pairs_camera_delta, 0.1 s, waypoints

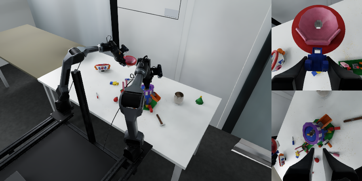R 72 -54 1119, 14 38 91, 5 92 -39, 16. L -110 -221 1443, 22 37 91, 63 65 -42, 39. Camera 948, 1 -77 -63

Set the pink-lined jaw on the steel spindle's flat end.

R: position x=-17 y=-3 z=-8 rotation rx=+2.2 ry=-1.5 rz=-16.8 grip=-1 | L: position x=+10 y=+3 z=-70 rotation rx=-0.8 ry=+13.2 rz=+9.7 grip=-14
